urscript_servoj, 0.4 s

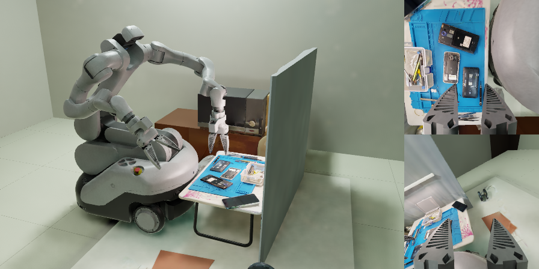R joints -101 13 27 -168 56 -68 -24, 336 -282 217, 76 -3 -65, -33 -88 -34, 119. L joints -20 43 94 -114 1 69 -68, 441 137 98, 1 4 -100, -100 6 -1, 81. Camera 968 -1615 867, -31 88 -34, 94 34 0
servoj([-1.7566, 0.2193, 0.4715, -2.9395, 0.9707, -1.1792, -0.4242]) # right
rq_move(2) # right
servoj([-0.3533, 0.7454, 1.6462, -1.9868, 0.0149, 1.2084, -1.1788]) # left
rq_move(83) # left

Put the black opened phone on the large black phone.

servoj([-0.4404, 0.6895, 1.7432, -1.9392, -0.1137, 1.1902, -1.0907]) # left
